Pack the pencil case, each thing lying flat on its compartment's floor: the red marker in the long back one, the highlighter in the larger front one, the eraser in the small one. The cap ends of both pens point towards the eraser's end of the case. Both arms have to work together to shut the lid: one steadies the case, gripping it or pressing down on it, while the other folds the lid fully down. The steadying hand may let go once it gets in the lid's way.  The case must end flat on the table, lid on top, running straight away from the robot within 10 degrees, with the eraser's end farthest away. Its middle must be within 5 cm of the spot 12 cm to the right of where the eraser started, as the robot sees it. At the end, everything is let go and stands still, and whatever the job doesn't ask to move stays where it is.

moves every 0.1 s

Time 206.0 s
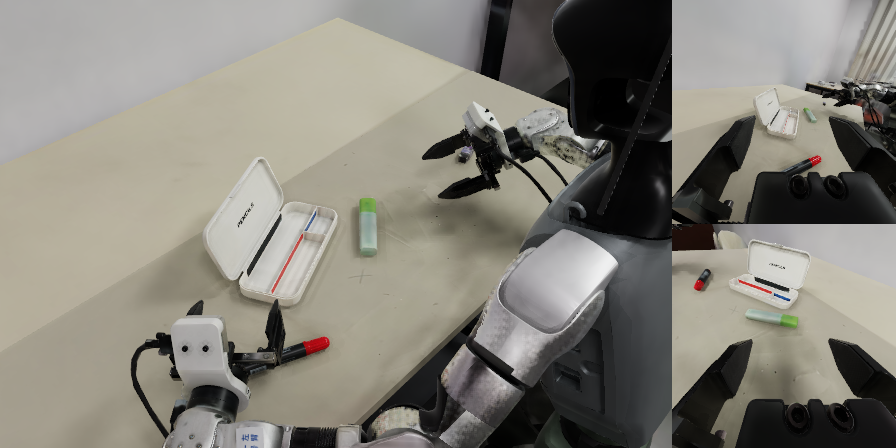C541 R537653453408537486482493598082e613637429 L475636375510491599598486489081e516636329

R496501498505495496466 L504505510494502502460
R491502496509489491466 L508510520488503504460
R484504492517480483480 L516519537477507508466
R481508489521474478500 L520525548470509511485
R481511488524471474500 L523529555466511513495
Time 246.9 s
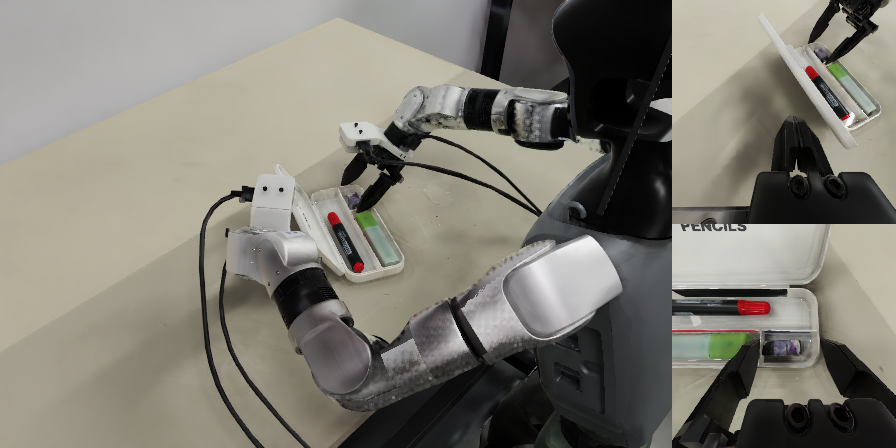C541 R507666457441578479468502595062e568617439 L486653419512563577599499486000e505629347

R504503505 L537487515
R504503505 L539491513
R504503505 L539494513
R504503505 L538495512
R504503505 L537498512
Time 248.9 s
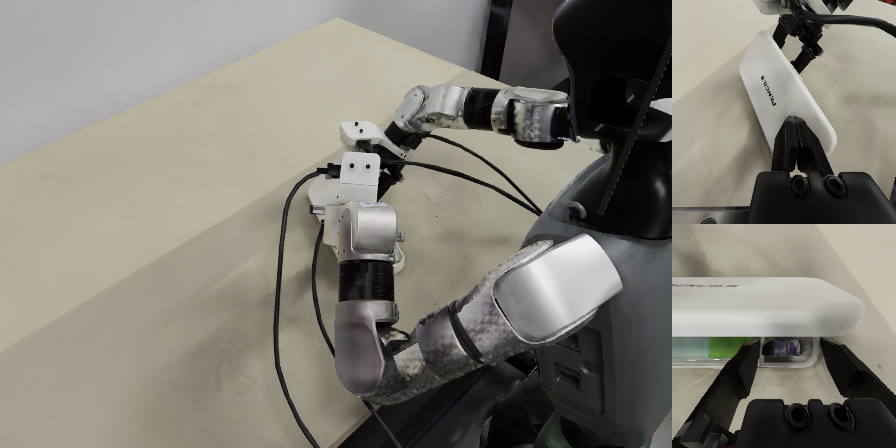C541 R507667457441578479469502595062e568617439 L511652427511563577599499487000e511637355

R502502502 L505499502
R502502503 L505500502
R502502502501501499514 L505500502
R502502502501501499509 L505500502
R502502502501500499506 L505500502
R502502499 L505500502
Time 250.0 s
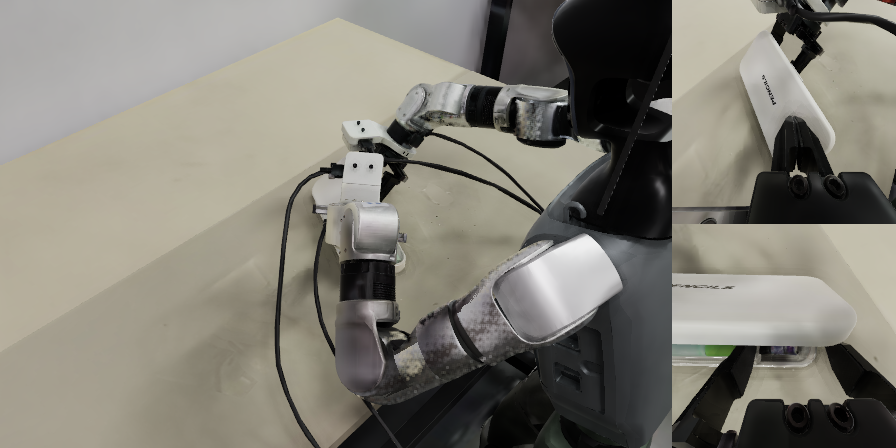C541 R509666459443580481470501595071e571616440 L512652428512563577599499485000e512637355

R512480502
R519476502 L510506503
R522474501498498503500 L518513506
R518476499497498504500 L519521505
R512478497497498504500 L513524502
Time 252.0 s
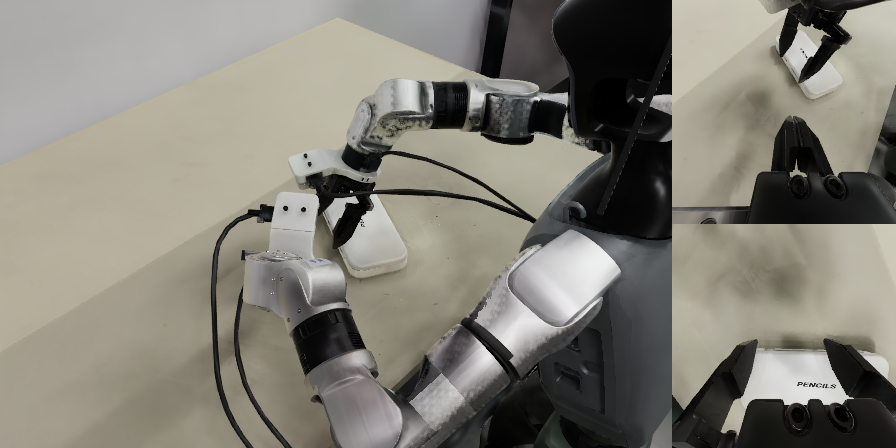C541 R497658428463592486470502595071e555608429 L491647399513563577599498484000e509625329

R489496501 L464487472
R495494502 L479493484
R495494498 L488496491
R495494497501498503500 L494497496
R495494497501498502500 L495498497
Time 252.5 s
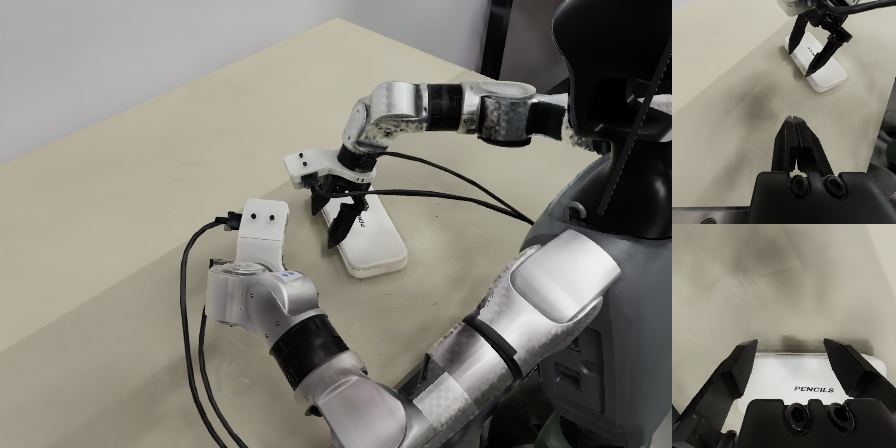C541 R496659429462592487471501596071e554608427 L485645395514561578599498484000e509622327

R495494496 L495498496
R496495498 L495498497
R496494498 L495498497
R495493497500498503500 L495498497
R495493497500498503500 L495498497
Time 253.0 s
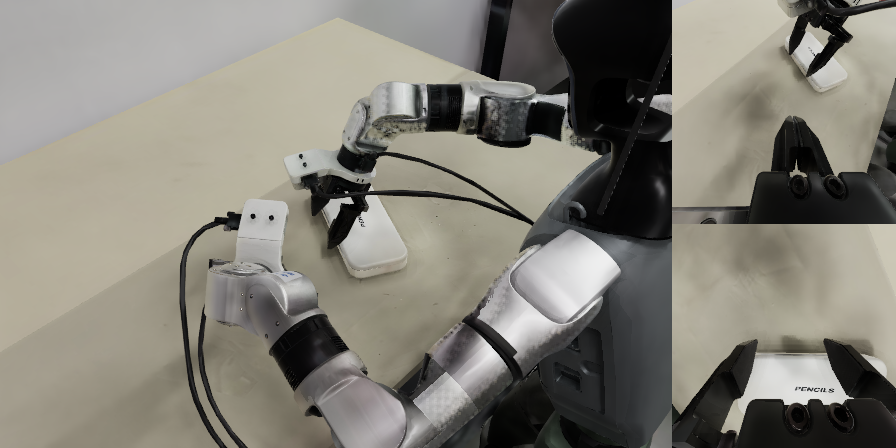C541 R496659429462592488471501596071e554608427 L485644395514562578599498484000e509622327

R495494497 L496498497
R496495497 L497498498
R496495497 L498499498
R496495497 L498500498
R496495497 L499500498
R496495497 L499500498
R496495497 L499500498
R496495497
R496495497
R496495497
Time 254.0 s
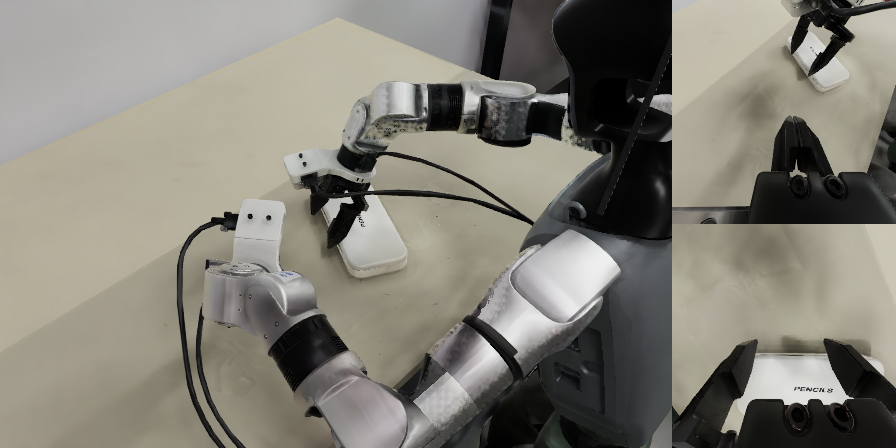C541 R496658429462592488470501596071e554608427 L484644394512562578599499485000e509622327

R496495497
R497496498
R498497498
R498497498
R499498499
R499498499
R499498498
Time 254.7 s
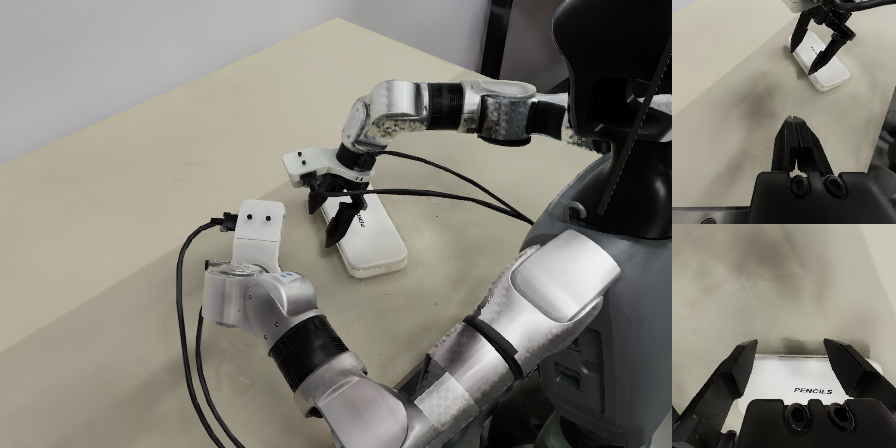C541 R495658428461591487470501595071e554608427 L484644394512562578599499485000e509622326

R499498499
R499498499
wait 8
R500507500500501500511
R501514500500501500511
R501520500500502500507
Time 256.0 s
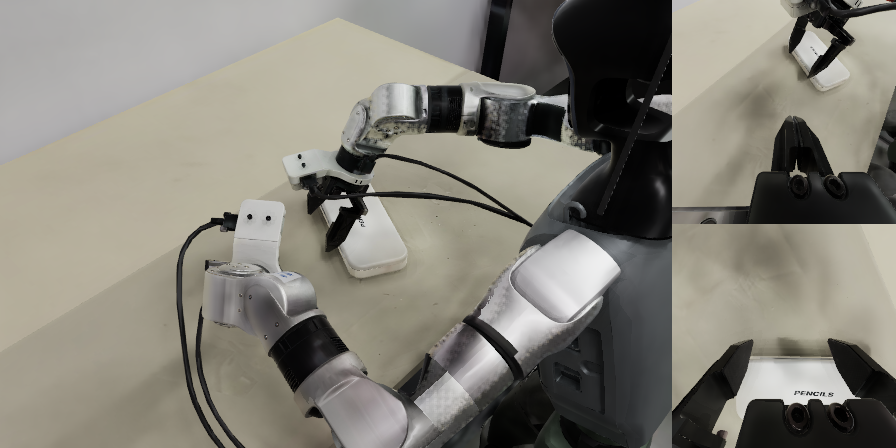C541 R495660429460591488471500596080e554609427 L484644394512562578599499485000e509622326

R502523500
R501520500
R501518500500501500500
R509512502501498498500
R518507504502495496500
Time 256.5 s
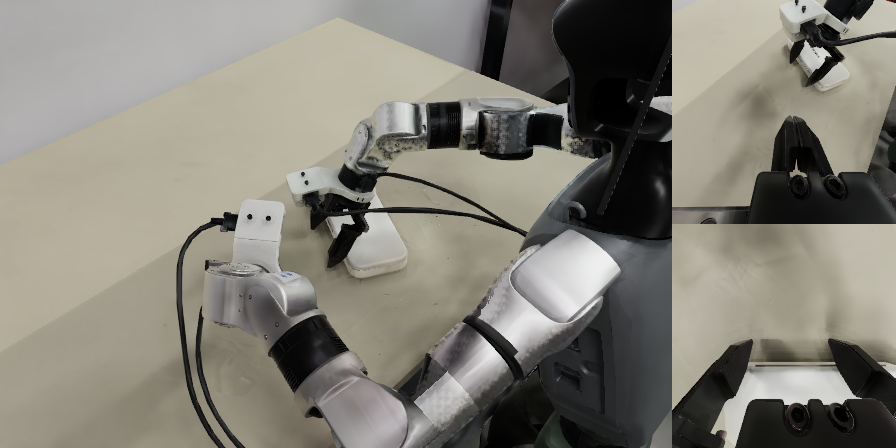C541 R497666429461591488472501596081e555612428 L484644394512562578599499485000e509622326

R532504502504484490500
R541504498506475485500
R548506502509471482500
R548505506512470482500
R546505512512470483500
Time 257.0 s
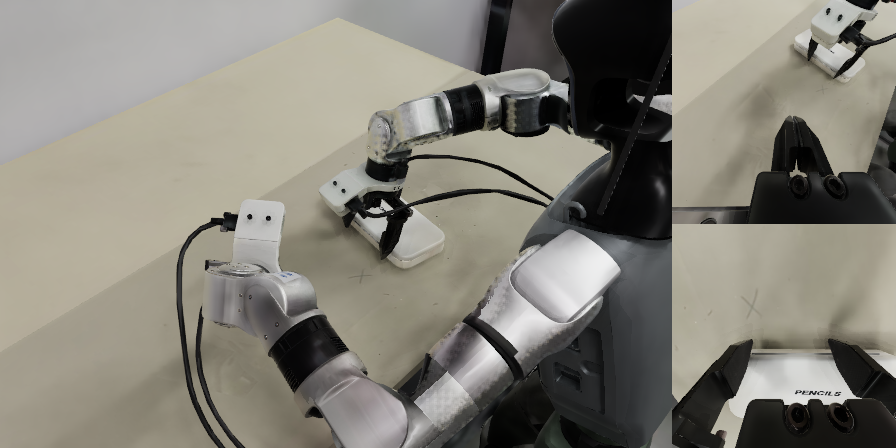C541 R514666432484598488440500580081e562608436 L484644394512562578599499485000e509622326

R544505516512471485500
R542505526508481490500
R540504533504491495500
R537504537502497498500
R536504536501498498500
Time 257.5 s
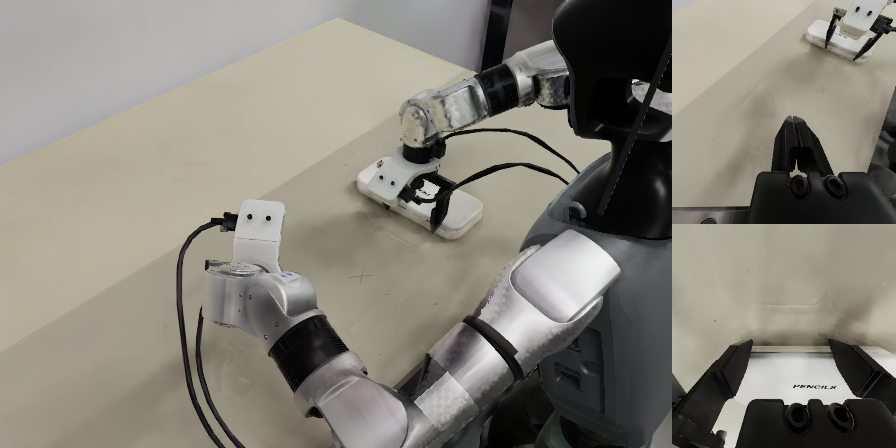C541 R531666446496600496426500567081e573603444 L484644394512562578599499485000e509622326

R536504536504498495500
R536504537507498492500e522502507
R537504539509499490500e519503505
R537503542511499490500
R535500543511499491500
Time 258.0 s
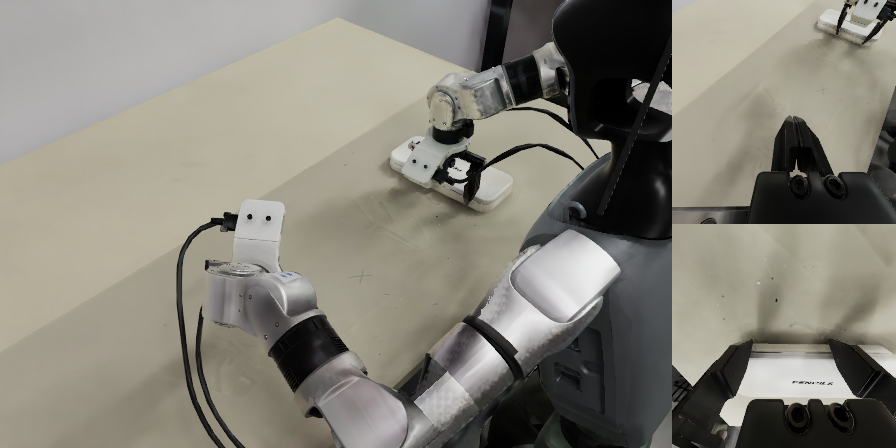C541 R546667462507600507424501565081e582603447 L484644394512562578599499485000e509622326

R539502543511500490500
R540503543511500490500
R541503543511501490500
R541503544510500490500
R541502544510501490500
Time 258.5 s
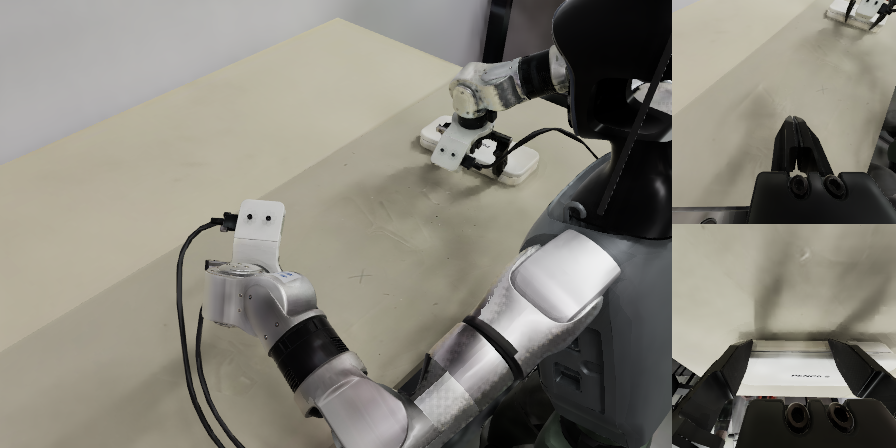C541 R561667480519596521424501565081e587603448 L484644394512562578599499485000e509622326

R539501542508501492500
R537501538506501494500
R533501533503501496500
R530501529502501497500
R524501523501503498500
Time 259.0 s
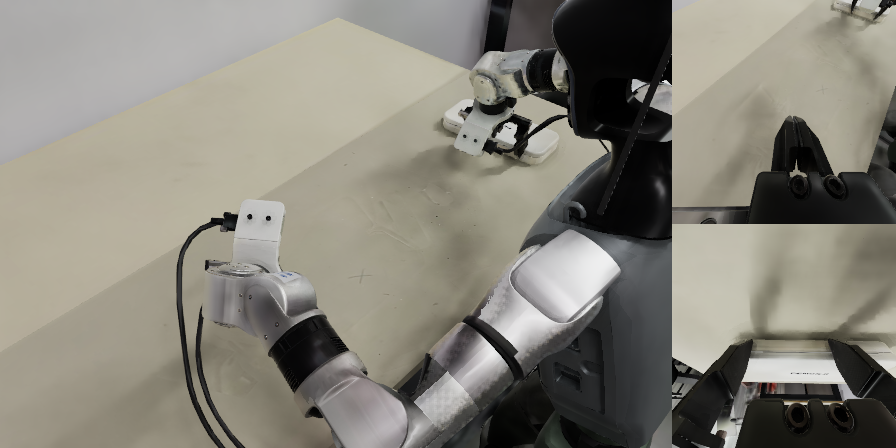C541 R573667494524593527424501565081e588606448 L484644394512562578599499485000e509622326

R520501518501505498500
R515500512501505498500
R512499507501504499500
R507498500500503499500
R504498496
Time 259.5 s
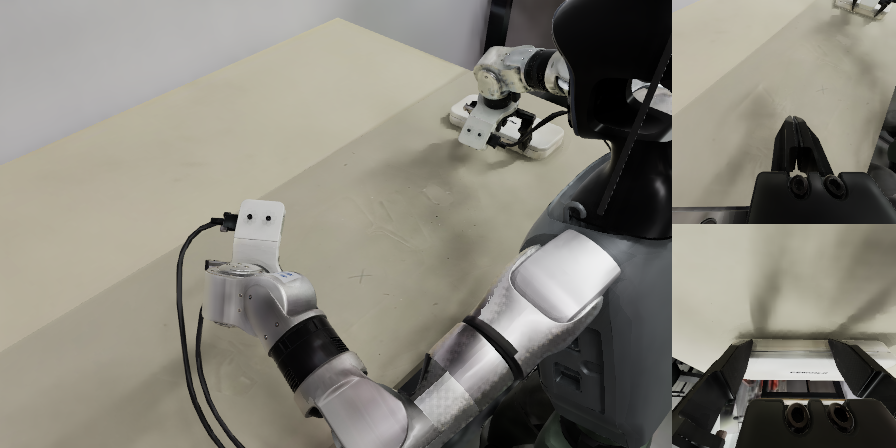C541 R575667497525593527425501567081e586607447 L484644394512562578599499485000e509622326

R502489492
R500481489
R502474486
R505473485
R507477488500500497500
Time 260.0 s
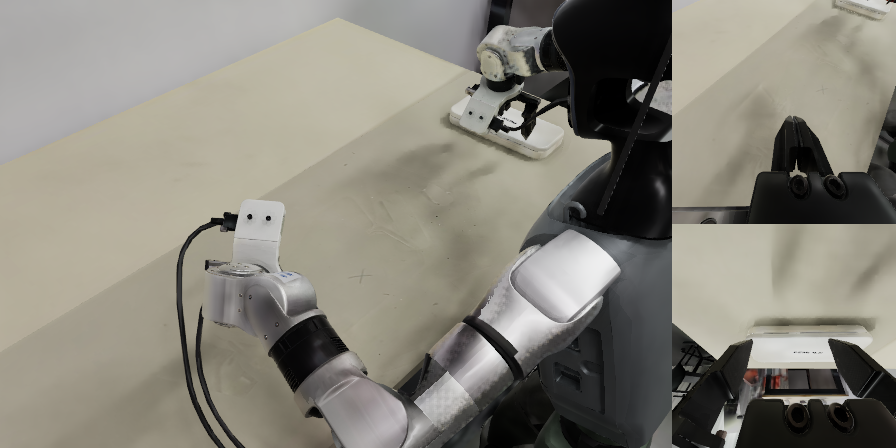C541 R574656493524593527426499568081e592598448 L484644394512562578599499485000e509622326

R506482490500500497500
R505492495
R505498498
R505501501
R505501501
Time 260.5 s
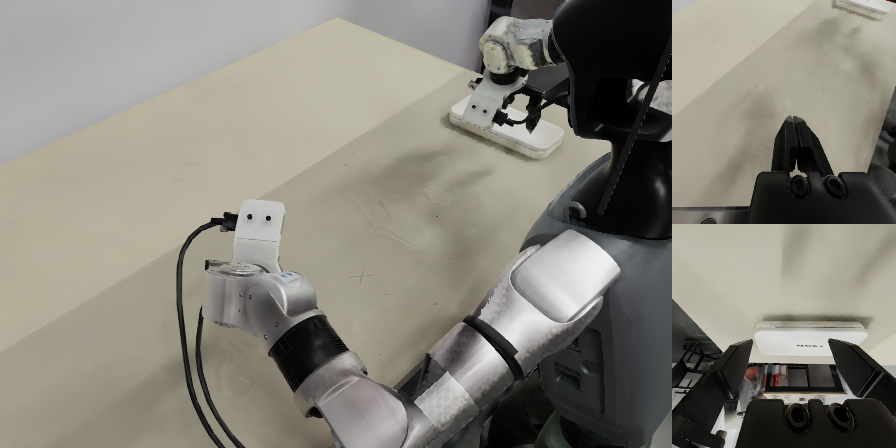C541 R574652490525593526426501567081e595595448 L484644394512562578599499485000e509622326

R505501502
R505501502
R505501502
R505501502
R505501502
R505501502
R505501502
R504501501
R503501501
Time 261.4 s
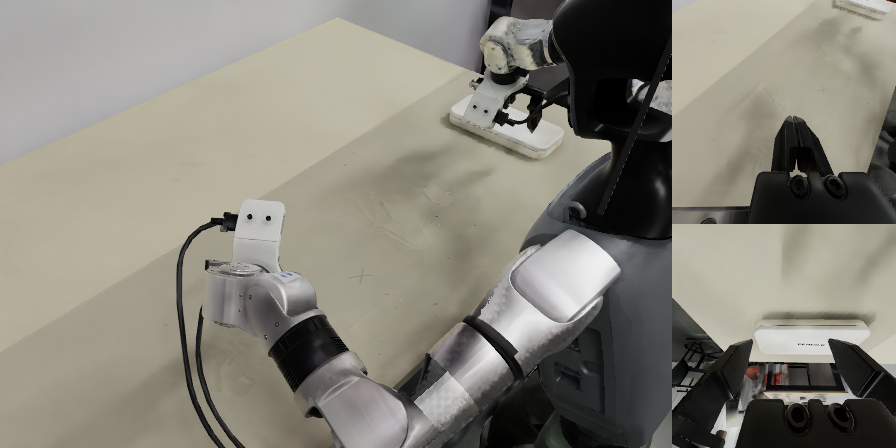C541 R575652491526593527426501568081e595595448 L484644394512562578599499485000e509622326

R502501500
R502501500
hold
hold
hold
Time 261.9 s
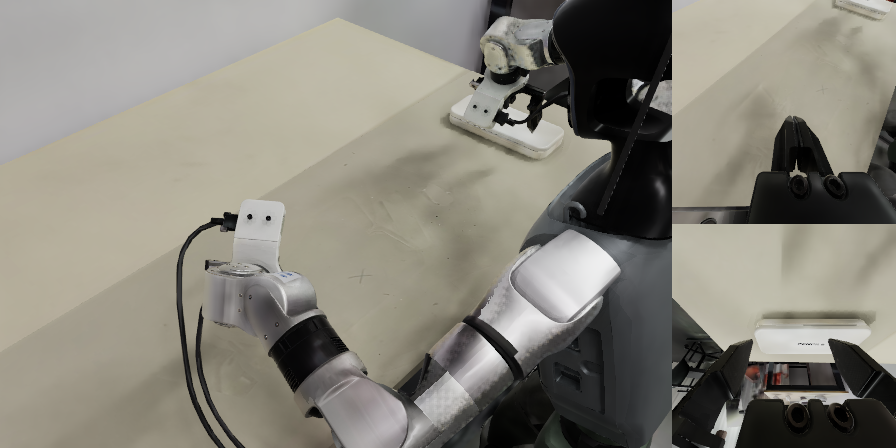C541 R575652491526593527427501568081e595595448 L484644394512562578599499485000e509622326

hold
hold
hold
hold
hold
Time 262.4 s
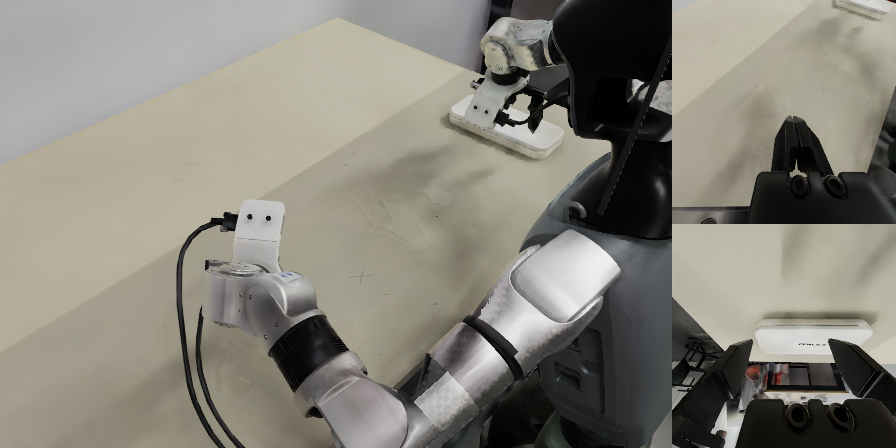C541 R575652491526593527427501568081e595596448 L484644394512562578599499485000e509622326

done
